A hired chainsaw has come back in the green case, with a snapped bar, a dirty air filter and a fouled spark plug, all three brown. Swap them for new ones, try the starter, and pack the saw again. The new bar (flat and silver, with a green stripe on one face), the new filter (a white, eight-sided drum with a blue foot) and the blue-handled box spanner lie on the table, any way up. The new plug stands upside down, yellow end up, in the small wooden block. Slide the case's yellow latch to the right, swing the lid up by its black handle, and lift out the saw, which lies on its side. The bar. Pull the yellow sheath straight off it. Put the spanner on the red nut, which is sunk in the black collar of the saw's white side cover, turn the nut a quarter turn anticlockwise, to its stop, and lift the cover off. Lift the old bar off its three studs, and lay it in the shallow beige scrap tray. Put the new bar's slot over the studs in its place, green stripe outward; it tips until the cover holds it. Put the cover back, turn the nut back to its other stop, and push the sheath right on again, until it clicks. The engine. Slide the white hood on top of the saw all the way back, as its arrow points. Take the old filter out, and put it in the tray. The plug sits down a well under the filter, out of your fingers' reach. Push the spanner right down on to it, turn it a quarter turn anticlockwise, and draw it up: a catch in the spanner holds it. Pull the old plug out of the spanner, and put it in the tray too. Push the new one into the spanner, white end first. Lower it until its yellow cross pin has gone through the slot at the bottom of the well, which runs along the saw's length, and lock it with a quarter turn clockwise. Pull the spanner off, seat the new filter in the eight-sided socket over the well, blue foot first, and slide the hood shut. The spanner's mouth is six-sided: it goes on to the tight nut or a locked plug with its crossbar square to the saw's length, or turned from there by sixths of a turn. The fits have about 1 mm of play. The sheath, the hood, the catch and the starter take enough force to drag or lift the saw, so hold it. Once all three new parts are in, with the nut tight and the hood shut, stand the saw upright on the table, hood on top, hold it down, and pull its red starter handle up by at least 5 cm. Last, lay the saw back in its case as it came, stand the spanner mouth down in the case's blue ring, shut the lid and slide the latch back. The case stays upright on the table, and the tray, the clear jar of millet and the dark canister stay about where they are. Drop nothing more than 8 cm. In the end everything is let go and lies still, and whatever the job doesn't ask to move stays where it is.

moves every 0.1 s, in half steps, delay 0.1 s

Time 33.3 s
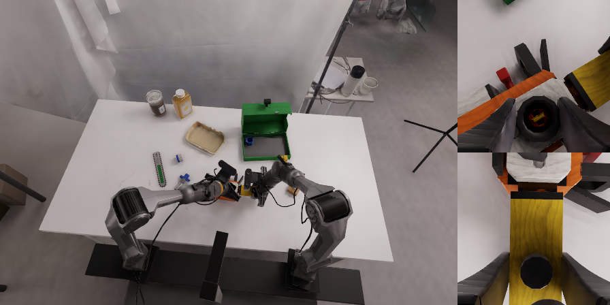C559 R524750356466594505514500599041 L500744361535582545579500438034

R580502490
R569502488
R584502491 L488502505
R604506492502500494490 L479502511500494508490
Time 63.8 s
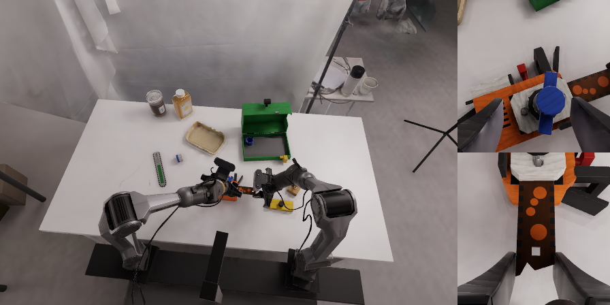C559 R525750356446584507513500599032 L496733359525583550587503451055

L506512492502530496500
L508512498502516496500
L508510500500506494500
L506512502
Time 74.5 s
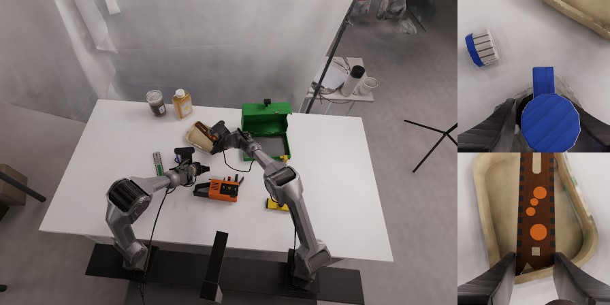C559 R485748416457579544572501569032 L457751386495582556600501507034

hold
R496504506496496496490 L502518500
R495510512491494490490 L504538498
R491522515485490485490 L504548498
R495540512479488481490 L504548498
R500558502481492483490 L504530500
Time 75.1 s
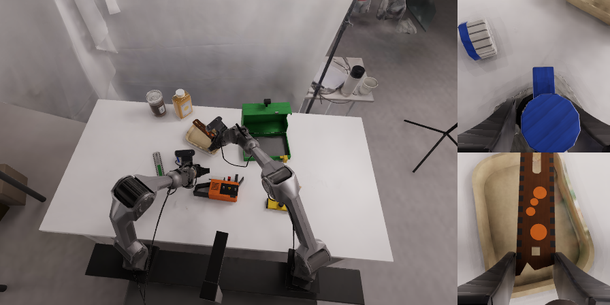C559 R483747420459581541570499572032 L457756385494583556600501508034

R504570494485496489490 L504514500
R508556494490498493490 L504504500
R504536494494498496490 L504502498
R504516496 L504502498
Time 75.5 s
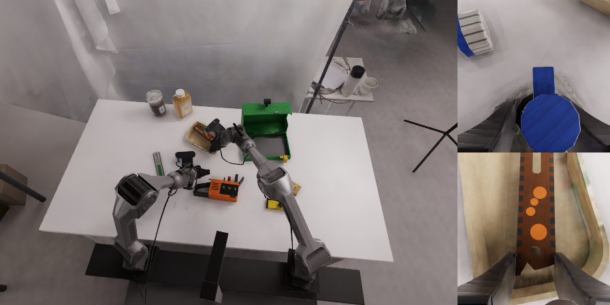C559 R483756420462586534568500574032 L457759386495582556600501508034

R504508496 L504502498
R504508496 L502502498500502502521
R504508496 L502502498500502502521
R504508496 L502502496500502500517
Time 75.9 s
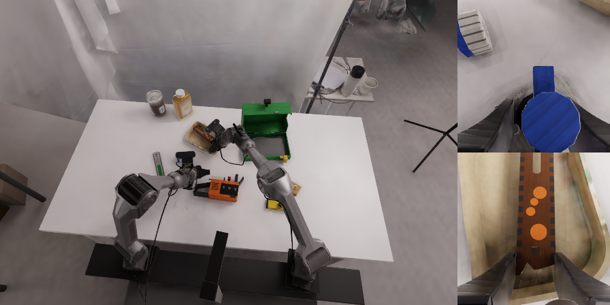C559 R483756420462586534568500574032 L457759386495582557600501508045

R502508496
R502508496
R502506496
R502506496
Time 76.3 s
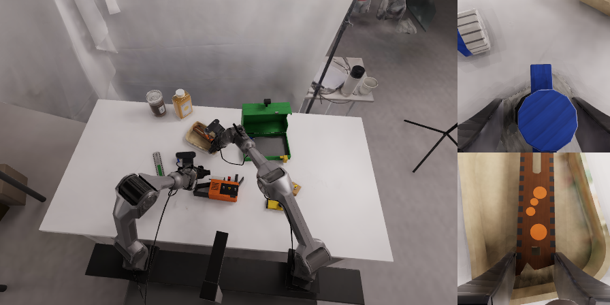C559 R483756420463586534567500574032 L457759386495582557600501507054

R500506496498500498519
R500504498498500500519
R500502500498502500515
hold
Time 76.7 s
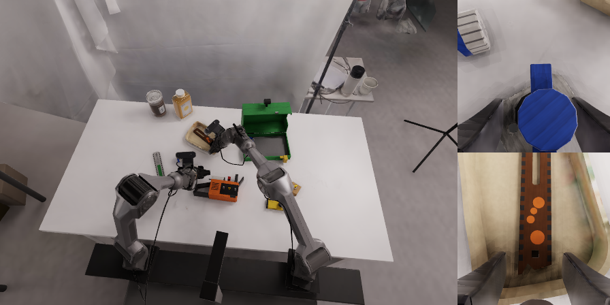C559 R483756420463587533567500574050 L458759386495582557600501507054

hold
hold
hold
hold
